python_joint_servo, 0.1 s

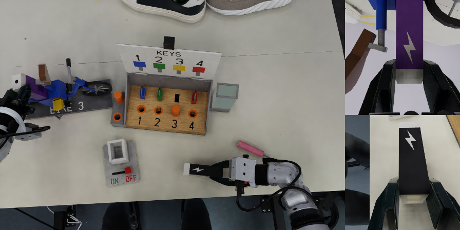R joints 2 -71 17 1 41 -14 66, 198 -155 46, 11 87 -48, 99 -14 -1, 26. L joints -39 84 -31 9 73 -26 -12, 394 295 157, 87 -4 -48, -11 96 -27, 26. Camera 133 -46 835, 27 -1 -96, -3 -100 0
right.servo_j([0.035, -1.234, 0.291, 0.014, 0.718, -0.243, 1.151])
right.gripper.move(0.026)
left.servo_j([-0.688, 1.473, -0.541, 0.165, 1.274, -0.462, -0.215])
left.gripper.move(0.026)

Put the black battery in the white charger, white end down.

right.servo_j([-0.062, -1.286, 0.315, -0.145, 0.664, -0.129, 1.075])
right.gripper.move(0.000)
left.servo_j([-0.676, 1.450, -0.554, 0.165, 1.291, -0.446, -0.211])
left.gripper.move(0.000)
